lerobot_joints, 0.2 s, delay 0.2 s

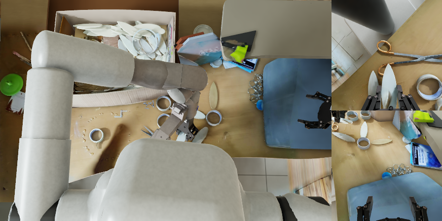R joints 51 112 -84 -101 44 -26 51, 284 -408 152, 36 61 -71, 93 -33 18, 69. L joints -98 -1 124 -90 5 -43 -45, 222 -49 53, -30 1 -95, 58 80 -18, 29. Camera 52 6 1021, 25 0 -97, 1 -100 0
{"right_j1.pos": 51.4, "right_j2.pos": 111.7, "right_j3.pos": -84.4, "right_j4.pos": -101.1, "right_j5.pos": 44.3, "right_j6.pos": -25.7, "right_j7.pos": 50.9, "right_grip.pos": 98, "left_j1.pos": -98.1, "left_j2.pos": -1.3, "left_j3.pos": 124.1, "left_j4.pos": -90.3, "left_j5.pos": 4.9, "left_j6.pos": -43.3, "left_j7.pos": -44.7, "left_grip.pos": 41}

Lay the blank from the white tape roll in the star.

{"right_j1.pos": 51.4, "right_j2.pos": 111.7, "right_j3.pos": -84.4, "right_j4.pos": -101.1, "right_j5.pos": 44.3, "right_j6.pos": -25.7, "right_j7.pos": 50.9, "right_grip.pos": 100, "left_j1.pos": -94.9, "left_j2.pos": -1.5, "left_j3.pos": 122.0, "left_j4.pos": -87.9, "left_j5.pos": -2.4, "left_j6.pos": -36.2, "left_j7.pos": -48.5, "left_grip.pos": 0}
